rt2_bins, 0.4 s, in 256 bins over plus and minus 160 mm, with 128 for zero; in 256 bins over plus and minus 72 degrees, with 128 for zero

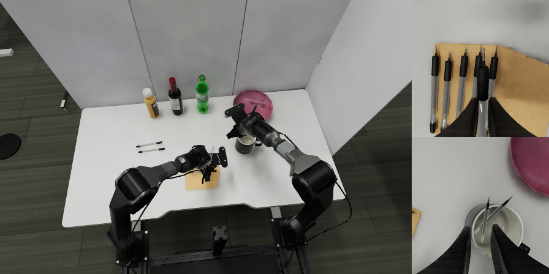R 385 -151 181, 44 5 -90, 37 -92 13, 17. L 277 -6 80, 24 -12 -96, -97 -7 -23, 8. Camera -133 16 1063, 49 -2 -87, -8 -100 -2

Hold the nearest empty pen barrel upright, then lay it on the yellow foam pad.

0 130 127 122 127 128 127 211 125 126 110 139 137 126 255
